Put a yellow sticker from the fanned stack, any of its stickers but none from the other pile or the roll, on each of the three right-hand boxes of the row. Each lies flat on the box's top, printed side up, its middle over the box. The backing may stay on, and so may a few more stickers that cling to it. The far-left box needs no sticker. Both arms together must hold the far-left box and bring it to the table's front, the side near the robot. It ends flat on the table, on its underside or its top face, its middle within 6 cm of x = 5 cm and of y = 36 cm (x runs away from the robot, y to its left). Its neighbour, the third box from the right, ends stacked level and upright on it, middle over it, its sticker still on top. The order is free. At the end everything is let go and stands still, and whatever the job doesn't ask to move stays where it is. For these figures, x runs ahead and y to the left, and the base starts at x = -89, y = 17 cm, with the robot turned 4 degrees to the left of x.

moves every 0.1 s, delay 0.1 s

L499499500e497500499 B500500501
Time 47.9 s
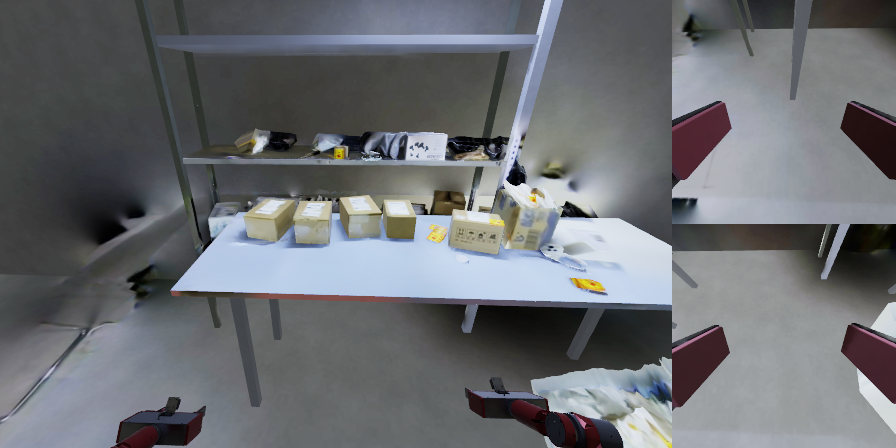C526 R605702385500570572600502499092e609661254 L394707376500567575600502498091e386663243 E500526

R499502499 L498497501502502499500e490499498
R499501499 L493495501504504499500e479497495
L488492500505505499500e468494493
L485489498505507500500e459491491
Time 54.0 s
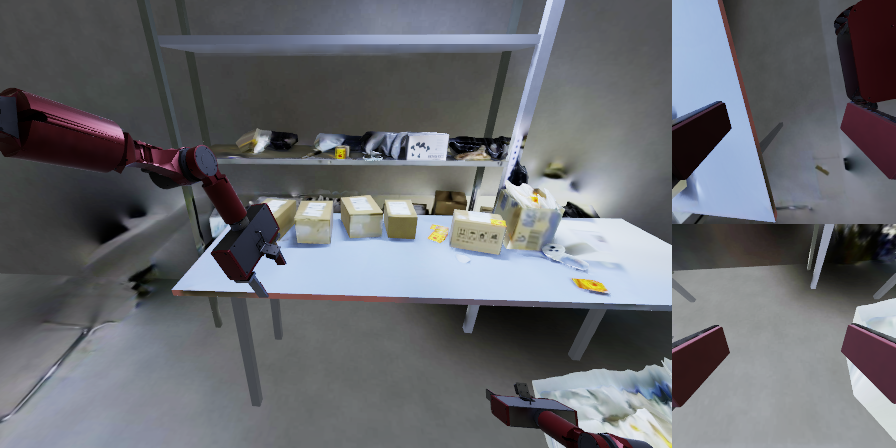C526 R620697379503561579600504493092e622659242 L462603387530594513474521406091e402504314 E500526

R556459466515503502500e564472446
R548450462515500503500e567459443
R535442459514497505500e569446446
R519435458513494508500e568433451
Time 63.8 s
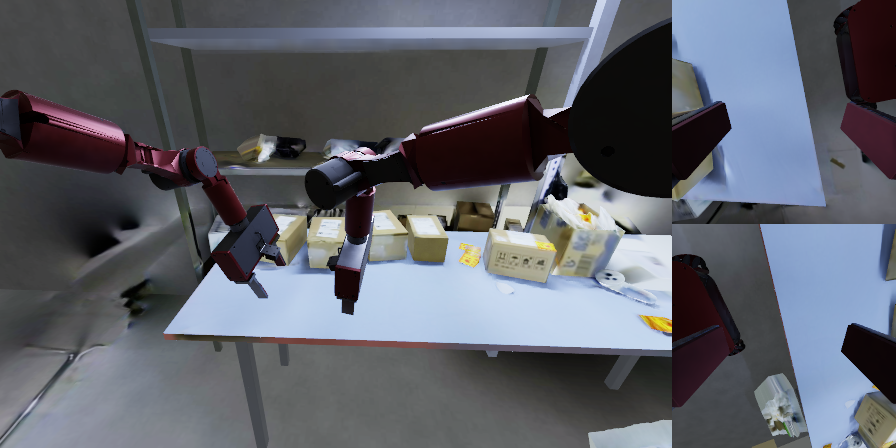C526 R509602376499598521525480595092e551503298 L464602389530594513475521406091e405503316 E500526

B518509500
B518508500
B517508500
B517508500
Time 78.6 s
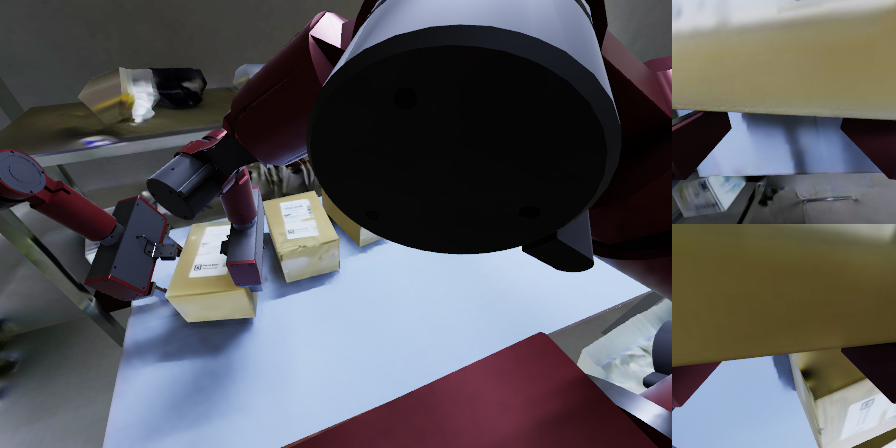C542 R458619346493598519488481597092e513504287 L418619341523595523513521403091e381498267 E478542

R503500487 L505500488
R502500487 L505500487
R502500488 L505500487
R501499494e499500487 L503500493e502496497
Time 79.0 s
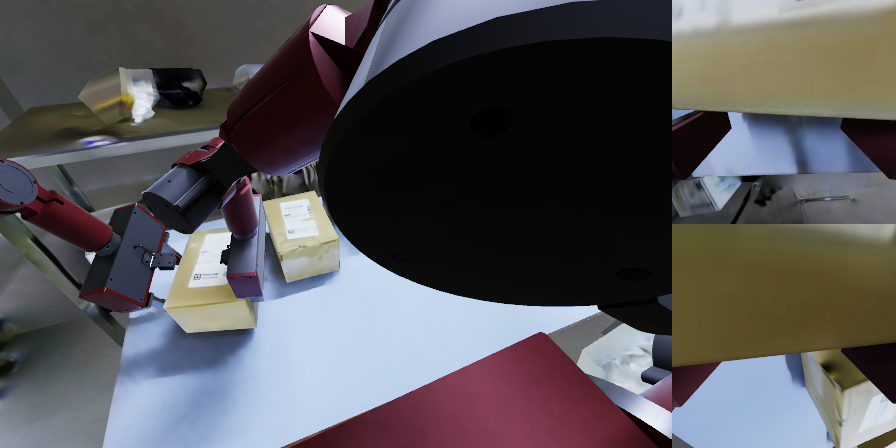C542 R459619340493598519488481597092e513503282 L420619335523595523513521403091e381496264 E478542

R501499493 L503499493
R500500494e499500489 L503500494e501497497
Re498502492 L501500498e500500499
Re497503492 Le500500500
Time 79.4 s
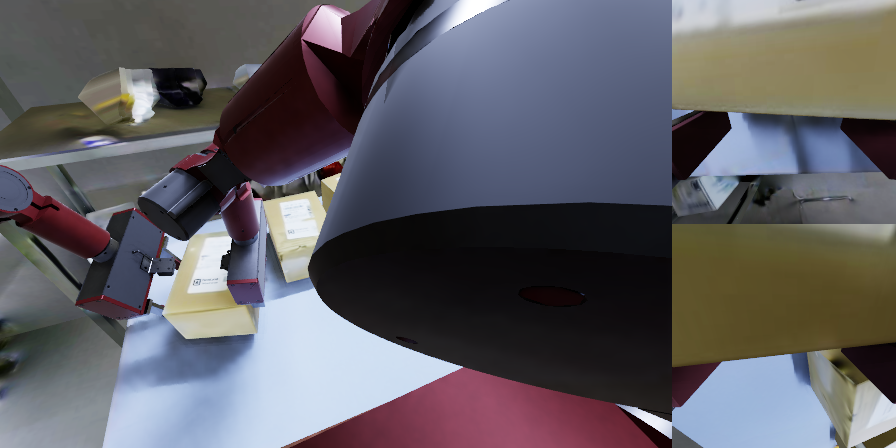C542 R460619338493598519488481597092e512503277 L421619333523595523513521403091e382494263 E478542

Re500500498 Le500501500
Re500500498 Le500501500
Re501499500 Le500501500
Re500500498 Le500501500
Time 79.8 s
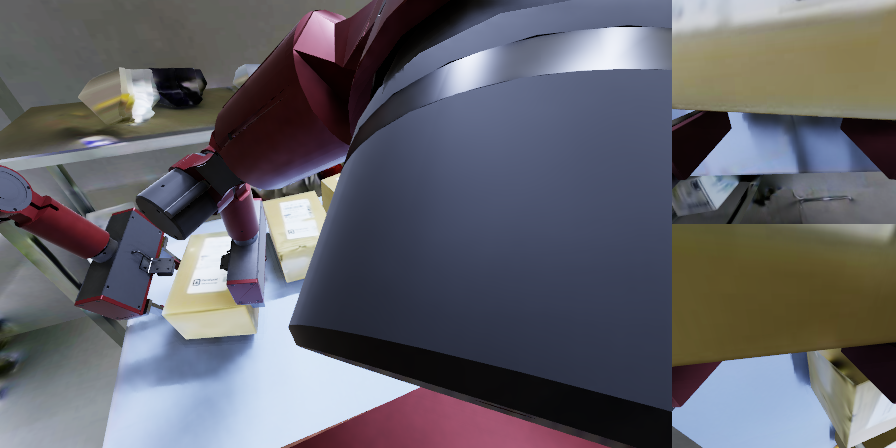C542 R460619338493598519488480597092e512503276 L421619333523595523513521403091e381494263 E478542

Re501499500 Le500500500
Re500500498 Le500501500
Re501499500 Le500501500
Re501499499 Le500500500
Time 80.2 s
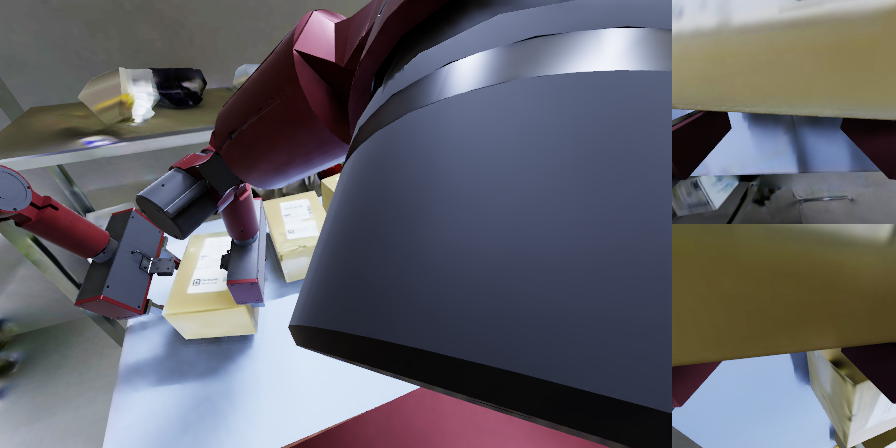C542 R460619338493598519488480597092e512503276 L421619333523595523513521403091e381494263 E478542

Re501499500 Le500500500
Re500500498 Le500501500
Re501499500 Le500501500
Re501500499 Le500501500
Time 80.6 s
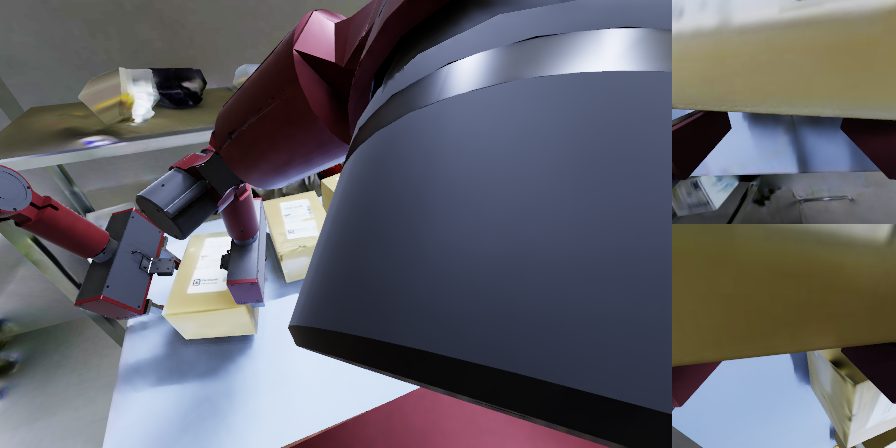C542 R460619338493598519488480597092e512503276 L421619333523595523513521403091e381494263 E478542

Re501499500 Le500500500
Re500500498 Le500500500
Re501499500 Le500500500
Re501500499 Le500501500
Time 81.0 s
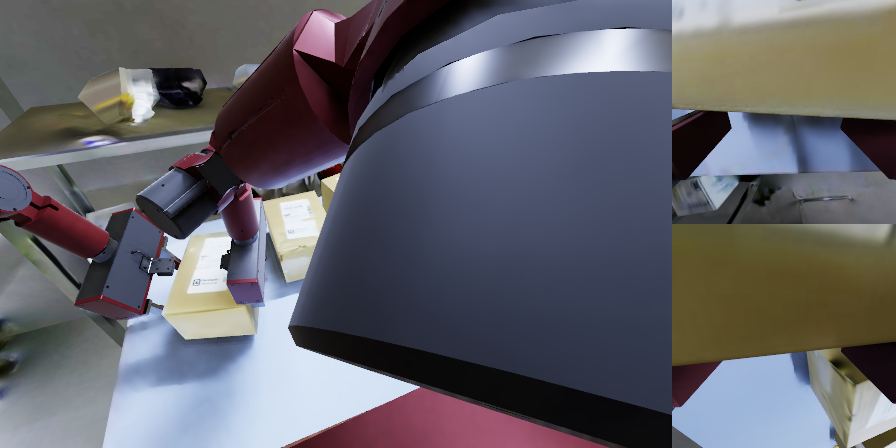C542 R460619338492598519488480597092e512503276 L421619333523595523513521403091e381494263 E478542

Re501499500 Le500501500
Re500500498 Le500500500
Re501499500 Le500500500
Re501500498 Le500500500
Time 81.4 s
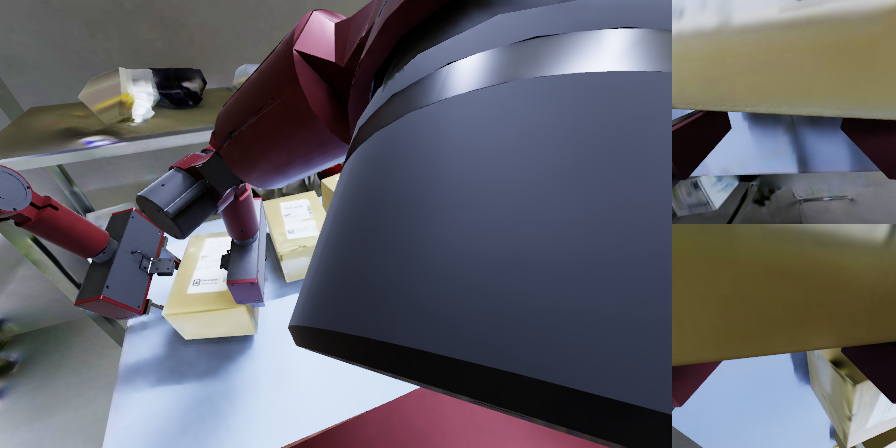C542 R460619338493598519488480597092e512503276 L421619333523595523513521403091e381494263 E478542

Re501499500 Le500501500
Re501499499 Le500501500
Re501499500 Le501500500
Re500500498 Le500500500
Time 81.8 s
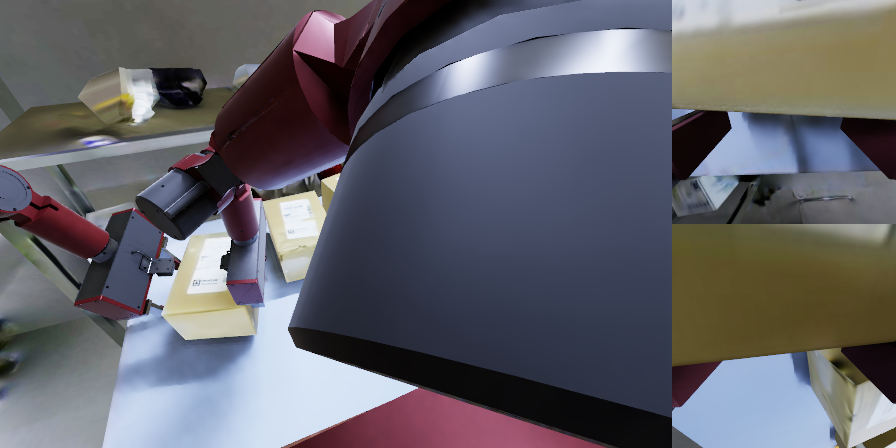C542 R460619338493598519488480597092e512503276 L421619332523595523513520403091e381494263 E478542

Re501499500 Le500501500
Re501499499 Le500501500
hold
hold
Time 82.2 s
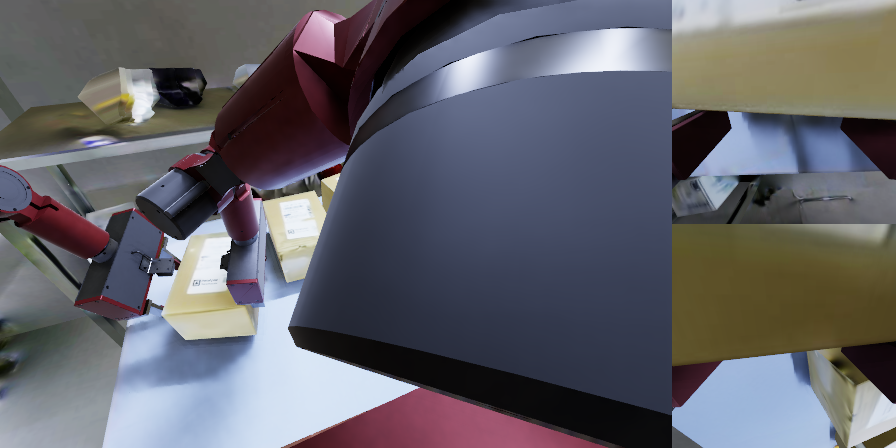C542 R460619338493598519488480597092e512503276 L421619332523595523513520403091e382494263 E478542

hold
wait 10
R501500499499496501500 L504499495498497501500
R503499498496493501500 L507499490496494500500
R503499498496493500500 L507498490496494500500
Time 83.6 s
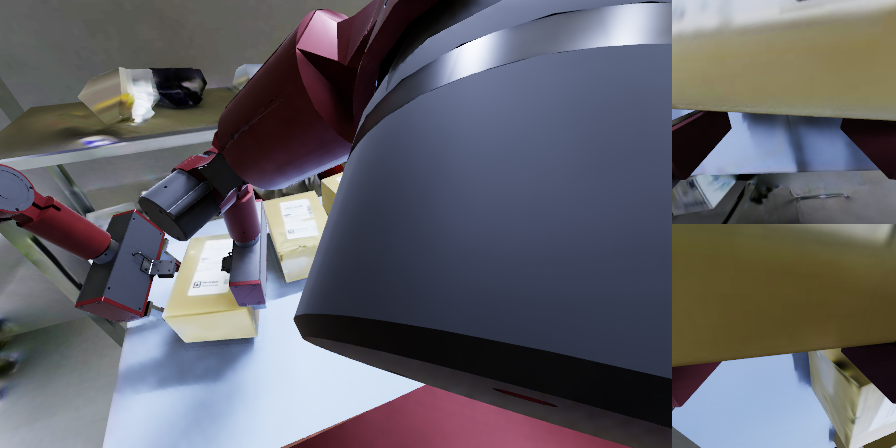C542 R461619337492598517484482597092e512503277 L422619330522595521516518403091e384493263 E478542

R503499498496494500500 L507498490497495500500
R503499497496493500500e511492521 L508499489497495499500
R503499496496493500500e511492522 L508499489496494499500
R503499497496494500500 L507498491497495500500
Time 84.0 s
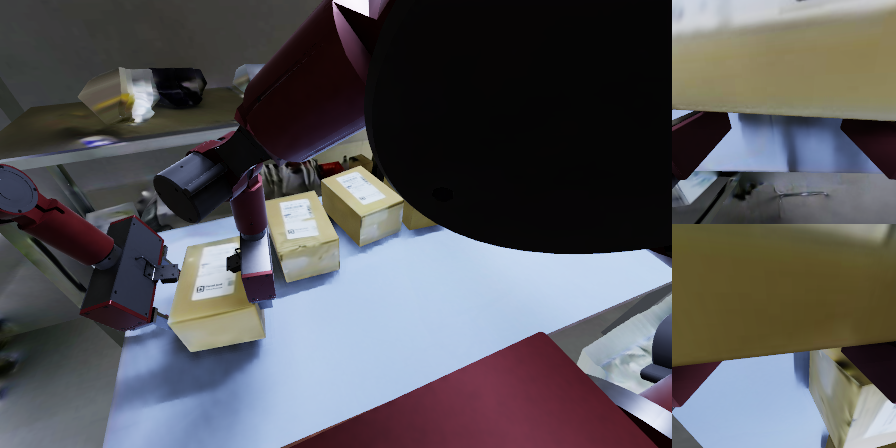C542 R463618336491599510475488596092e516499284 L425618325521596517526512404091e389490261 E478542

R503499496497495500500 L507498490498496500500
R503499494498496500500 L508498489498496499500
R504499494498496500500 L508498489498497499500
R502500496498497500500 L505499493
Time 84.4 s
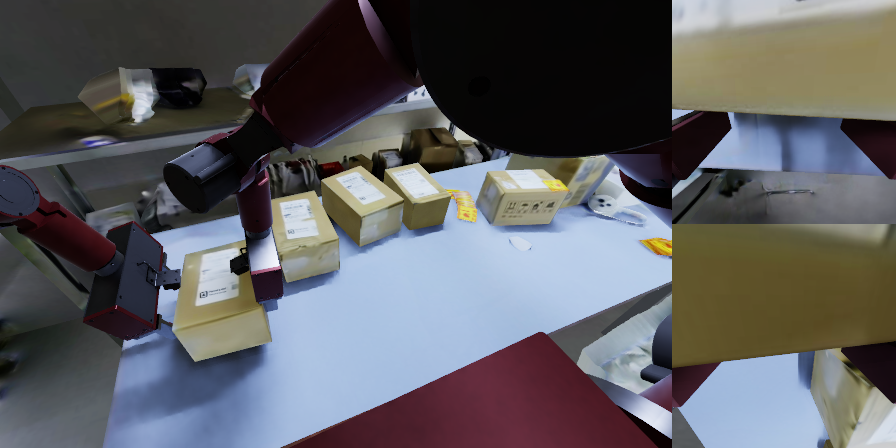C542 R465618334492600505468493594092e519497288 L427618321520597515533507406091e393488260 E478542

R502499495499497501500 L506499493499498500500
R503499492499497501500 L507498490499497500500
R504499492499496500500 L508498489499498500500
R504499492499496501500 L508498490499498500500
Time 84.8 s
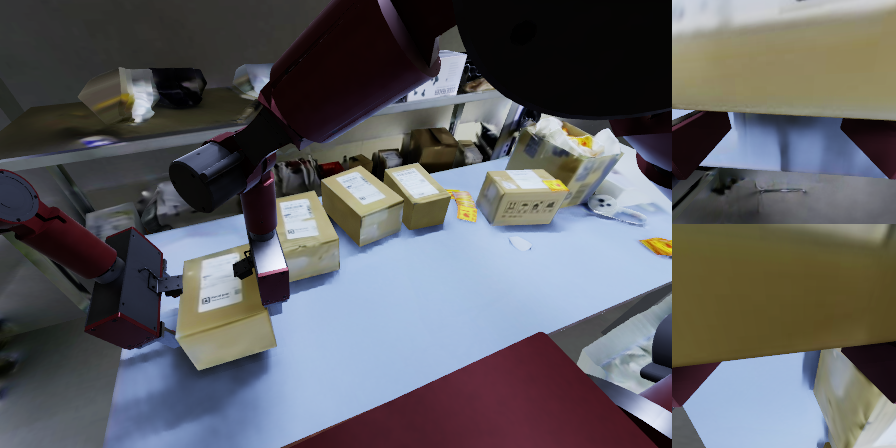C542 R467618331491600503464494593092e521496289 L430617316520597513537505407091e396486258 E478542

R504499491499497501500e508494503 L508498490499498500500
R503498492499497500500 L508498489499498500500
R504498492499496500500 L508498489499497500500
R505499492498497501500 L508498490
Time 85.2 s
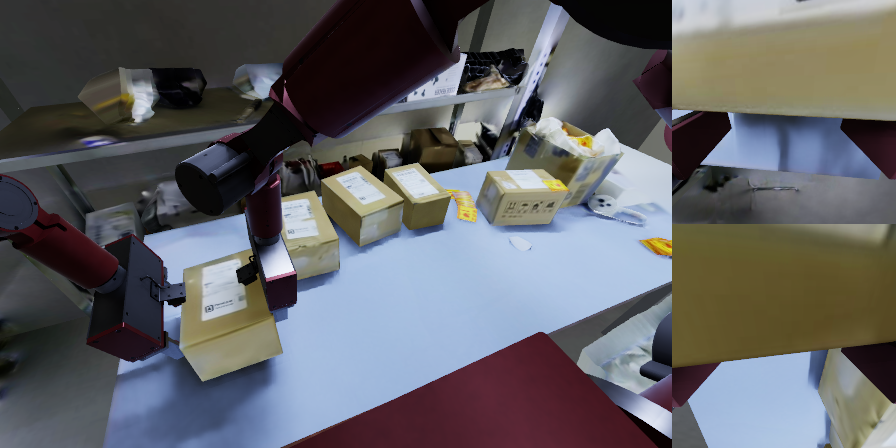C542 R469617328492600501460496592092e523493289 L433616311519597512541503409091e399484256 E478542

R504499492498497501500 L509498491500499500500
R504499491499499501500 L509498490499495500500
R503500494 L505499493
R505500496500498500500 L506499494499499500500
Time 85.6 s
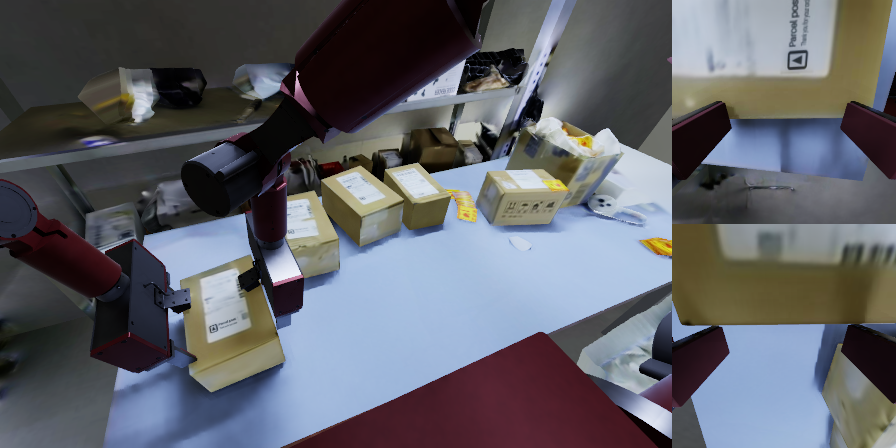C542 R471617324490599498456497590092e525491289 L437615308518597513543504410091e403481253 E478542

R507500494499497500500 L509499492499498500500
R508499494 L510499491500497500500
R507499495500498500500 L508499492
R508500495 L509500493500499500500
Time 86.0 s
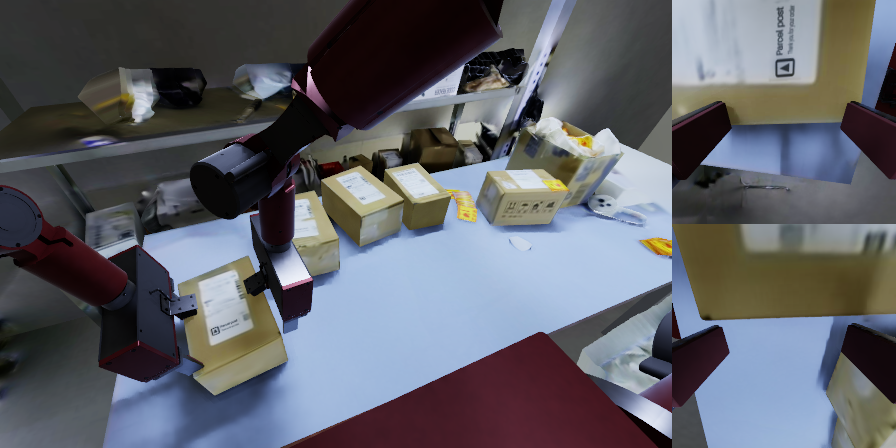C542 R473616322490599497454498589092e527489288 L440615305518598513546503411091e406480251 E478542

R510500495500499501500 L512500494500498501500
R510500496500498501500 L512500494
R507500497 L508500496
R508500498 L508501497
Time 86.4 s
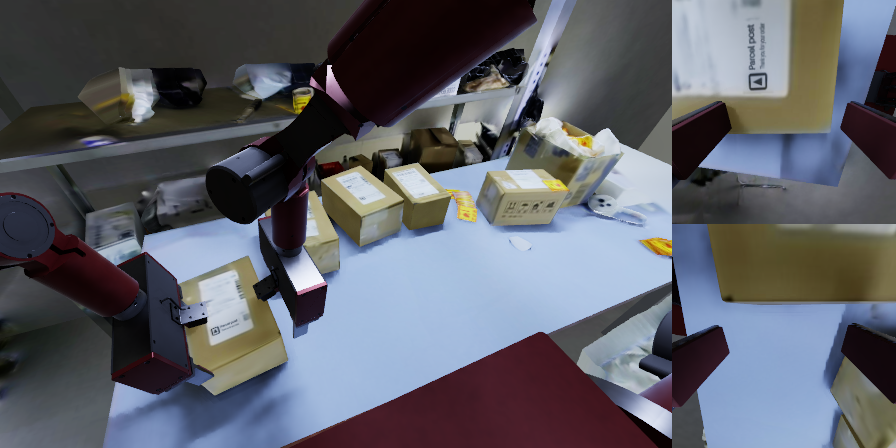C542 R477616320489599497451497587092e530487287 L445614302517598512547503412091e411479249 E478542

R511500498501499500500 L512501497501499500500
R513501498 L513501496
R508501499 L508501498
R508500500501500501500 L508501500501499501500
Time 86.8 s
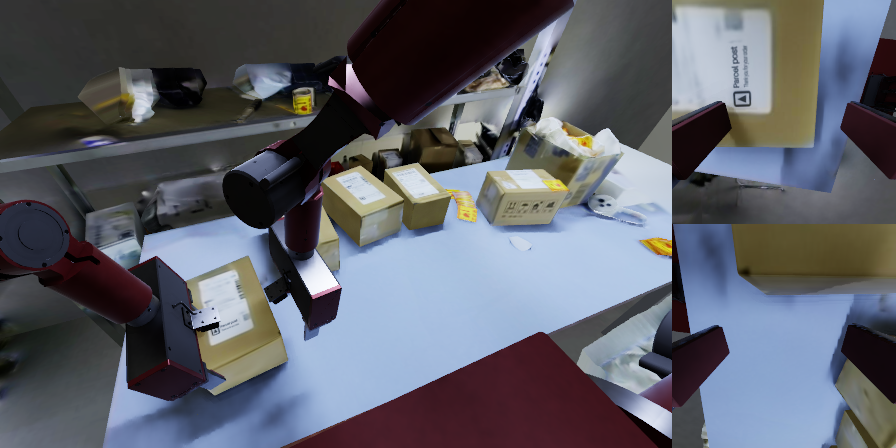C542 R482617319490599498451497587092e532485286 L449615300517598513548504412091e415479249 E478542

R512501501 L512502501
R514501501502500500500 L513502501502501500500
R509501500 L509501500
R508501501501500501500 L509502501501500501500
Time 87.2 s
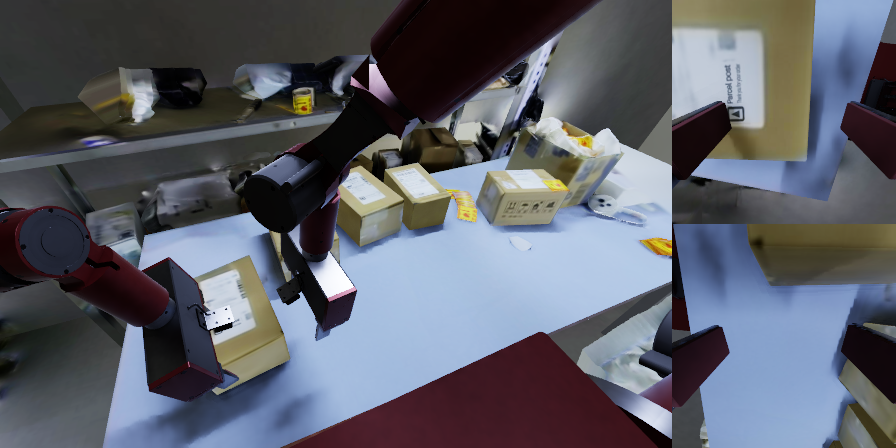C542 R487617319489599500451495587092e534484285 L454615301516597516549506413091e419479248 E478542

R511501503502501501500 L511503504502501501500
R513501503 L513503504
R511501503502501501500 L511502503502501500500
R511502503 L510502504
